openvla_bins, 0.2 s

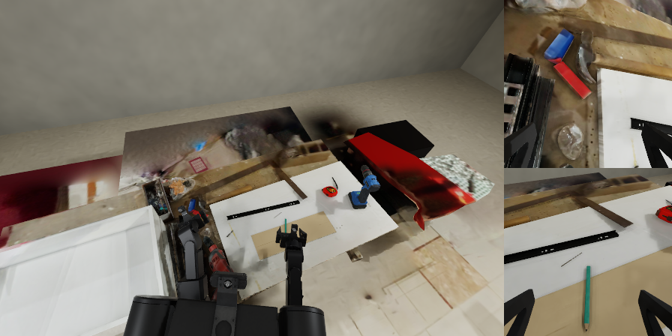R 184 301 1112, 5 -44 90, 100 7 -2, 92. L -280 256 1154, -1 -13 99, 86 -51 -5, 92. Camera 1210, 1 -64 -77

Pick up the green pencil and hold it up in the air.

129 131 134 112 128 128 203 130 121 148 112 122 116 208
